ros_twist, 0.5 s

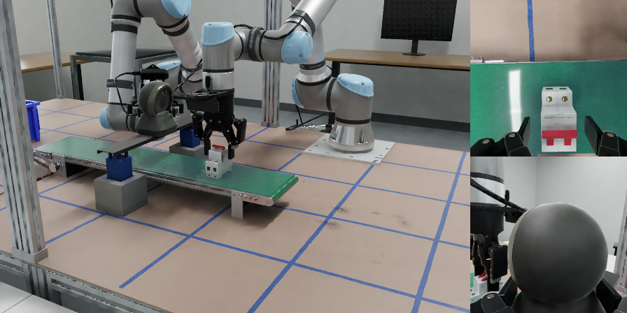R 582 4 208, 76 65 -4, 65 -76 4, 88. L 581 192 124, 0 0 -100, -1 -100 0, 66. Camera 1584 780 505, -83 -45 -32, -48 88 0

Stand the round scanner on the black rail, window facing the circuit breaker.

right_twist: {linear: {x: -0.091, y: -0.053, z: 0.030}, angular: {x: 0.00, y: -0.02, z: -0.24}}
right_gripper: {position: 0.088}
left_twist: {linear: {x: -0.001, y: 0.000, z: 0.145}, angular: {x: 0.00, y: 0.00, z: 0.00}}
left_gripper: {position: 0.066}
